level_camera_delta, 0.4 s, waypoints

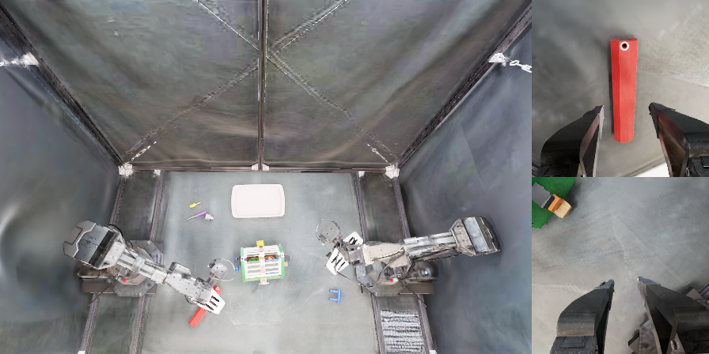R 253 1076 235, -24 94 24, 70 0 71, 22. L -179 1179 89, 1 100 -2, 84 -2 -54, 46. Camera 1243, 2 90 44, 100 -3 0

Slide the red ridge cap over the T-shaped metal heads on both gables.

R500500500500500500501 L499505502502501501501
